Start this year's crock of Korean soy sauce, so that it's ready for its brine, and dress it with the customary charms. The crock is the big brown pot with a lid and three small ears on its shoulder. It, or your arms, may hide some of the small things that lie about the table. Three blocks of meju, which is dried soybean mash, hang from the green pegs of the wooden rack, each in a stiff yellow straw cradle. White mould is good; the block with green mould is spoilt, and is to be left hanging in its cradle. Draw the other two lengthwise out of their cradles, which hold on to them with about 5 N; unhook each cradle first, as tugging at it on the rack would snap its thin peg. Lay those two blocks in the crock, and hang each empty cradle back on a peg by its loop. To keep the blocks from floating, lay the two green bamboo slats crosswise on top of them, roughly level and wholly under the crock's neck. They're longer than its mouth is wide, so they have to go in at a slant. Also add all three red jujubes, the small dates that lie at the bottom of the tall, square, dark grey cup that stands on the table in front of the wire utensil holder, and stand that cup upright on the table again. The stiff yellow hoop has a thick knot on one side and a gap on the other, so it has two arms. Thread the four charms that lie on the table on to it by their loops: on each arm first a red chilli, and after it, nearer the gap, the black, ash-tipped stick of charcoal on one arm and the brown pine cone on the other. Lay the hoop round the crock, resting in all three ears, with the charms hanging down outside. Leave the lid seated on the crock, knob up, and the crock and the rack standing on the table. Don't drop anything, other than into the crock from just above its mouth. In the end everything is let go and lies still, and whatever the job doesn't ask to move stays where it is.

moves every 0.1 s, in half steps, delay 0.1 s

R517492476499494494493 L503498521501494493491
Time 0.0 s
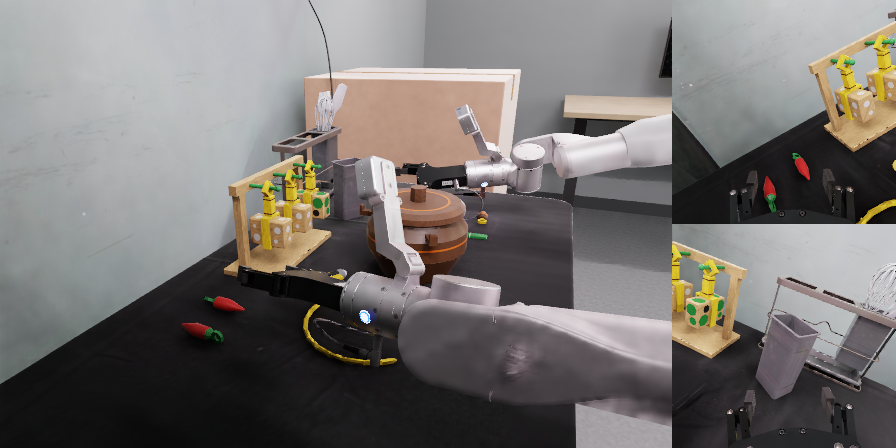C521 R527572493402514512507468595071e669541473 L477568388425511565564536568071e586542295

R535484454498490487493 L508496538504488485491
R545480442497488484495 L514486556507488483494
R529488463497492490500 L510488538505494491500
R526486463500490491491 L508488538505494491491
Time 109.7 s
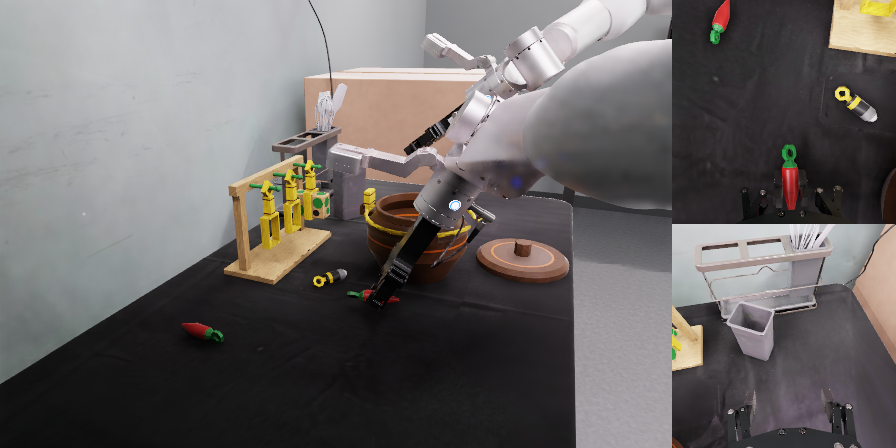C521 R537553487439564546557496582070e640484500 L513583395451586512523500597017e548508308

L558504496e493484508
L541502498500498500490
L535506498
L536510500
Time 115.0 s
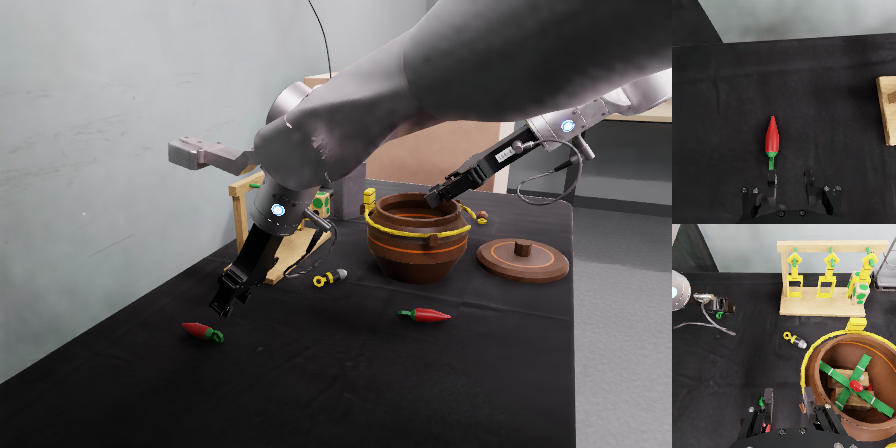C521 R530551403425563521530504595034e596477459 L465579386456586523546500589030e542492313

R497544435497490479500 L426496490498506501500
R498528459498494487500 L454496494
R497538477497494486500e499544498 L483498497
R501560484496492478500e504558507
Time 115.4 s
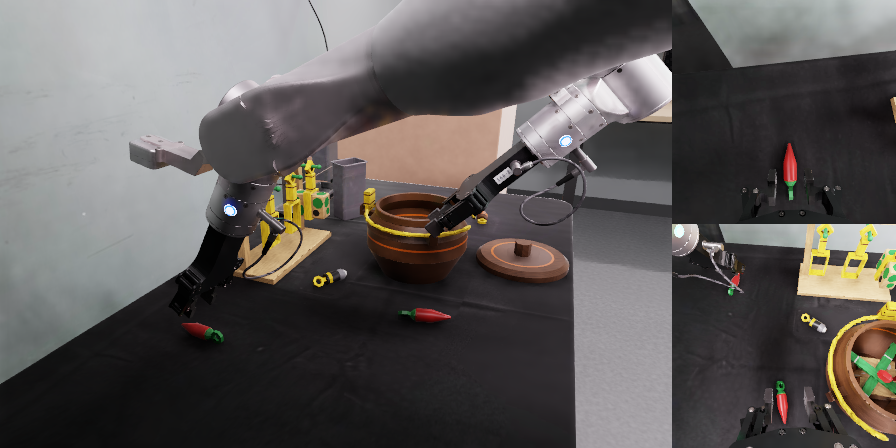C521 R529558394431571516525502597034e594482454 L455578385456587525549500587030e541492321

R503570487495494476500
R501542493497496486500
R500532496497496490500e506538504
R503534496498496487500e507544505
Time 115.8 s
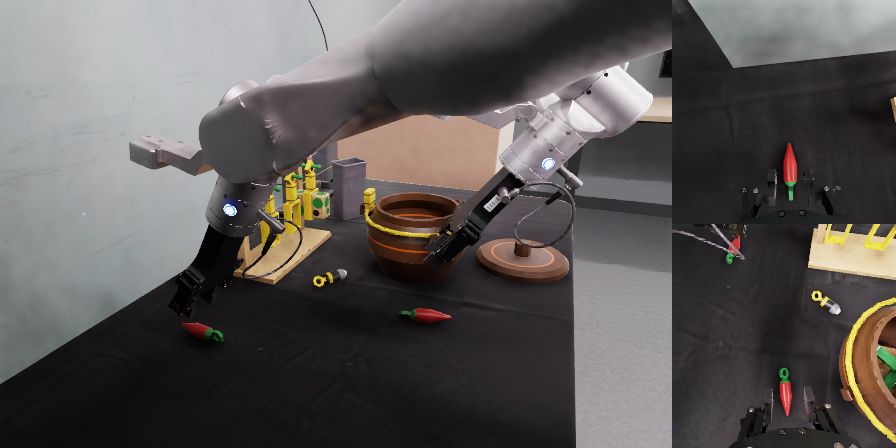C521 R529567392440579513521501598034e595489454 L455578385456587525549500587030e541492321

R503538501497498486500
R502528499497498490500
R502522499498498492500
R502520499499498494500e507530501
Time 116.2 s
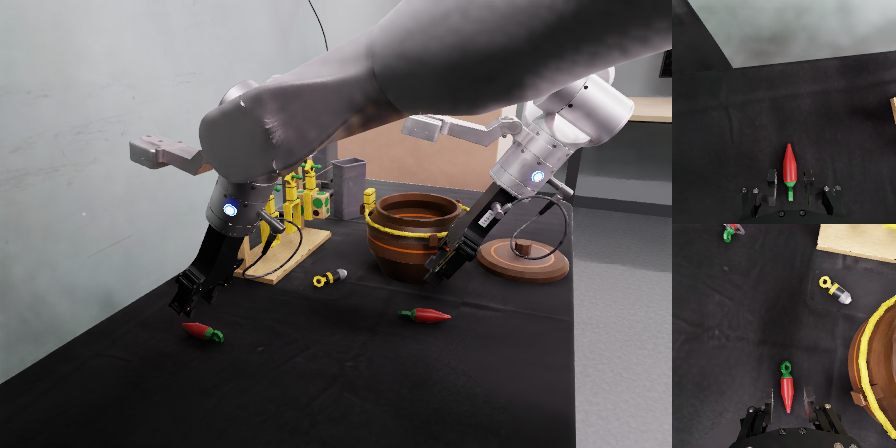C521 R529574392446584510518500598033e596495454 L455578385456587525549500587030e541492321

R499518498499500494500e507534501
R504520498496500493500
R502516499
R502514499500498496500
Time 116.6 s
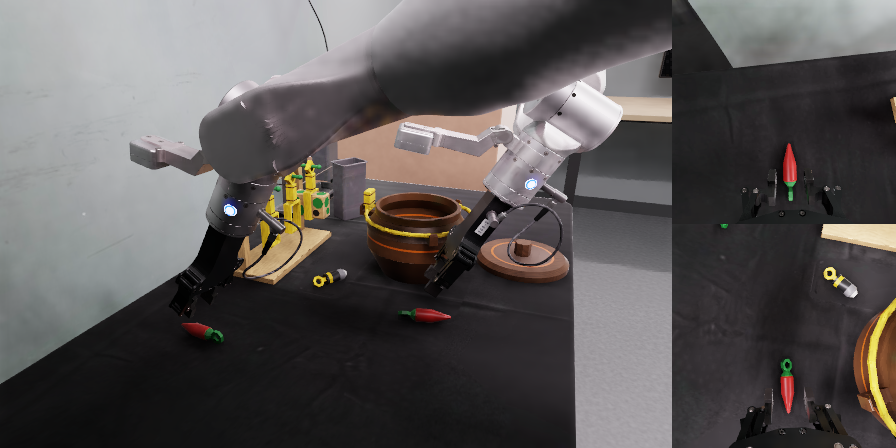C521 R529577392450586509517500599033e597499454 L455578385456587525549500587030e541492321

R500510500
R501504497e504514498
R502504495e504514500
R503504496
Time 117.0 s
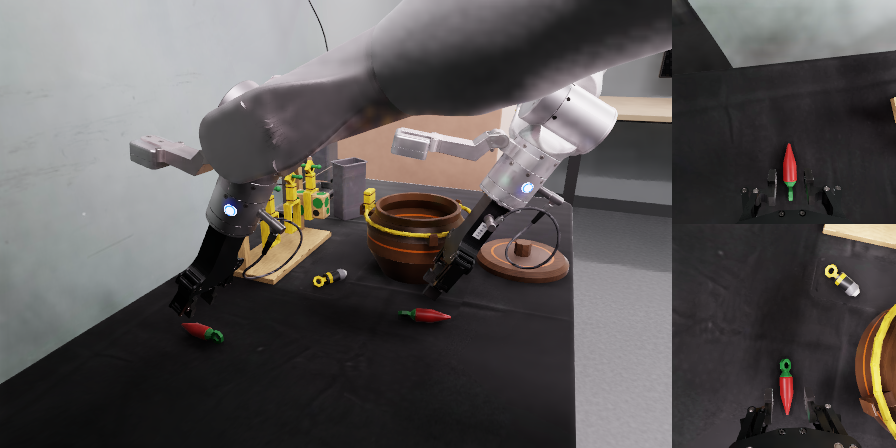C521 R529578392451587509516500599033e597501454 L455578385456587525549500587030e541492321

hold
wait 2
R498514501
R496530500
R498526501
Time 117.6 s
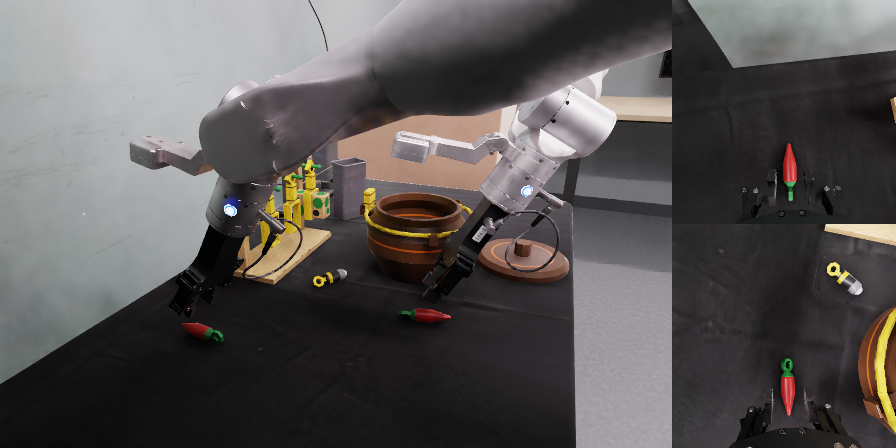C521 R528580392451587508516500599033e597502454 L455578385456587525549500587030e541492321

R499522498
R496522497
R499524498e506526495
R501514497e508522498
